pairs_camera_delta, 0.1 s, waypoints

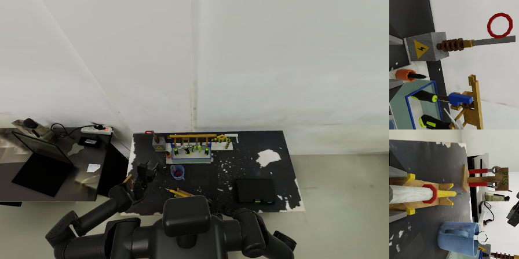R 43 475 1180, -90 -17 39, 35 -83 44, 45. L -257 217 1129, 21 -51 83, 97 21 -11, 45. Camera 1300, 0 -47 -89

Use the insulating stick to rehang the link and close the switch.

R: position x=+0 y=+0 z=+0 rotation rx=+0.0 ry=-0.1 rz=-0.4 grip=-45 | L: position x=+0 y=+0 z=+0 rotation rx=+0.0 ry=+0.1 rz=+0.0 grip=+1
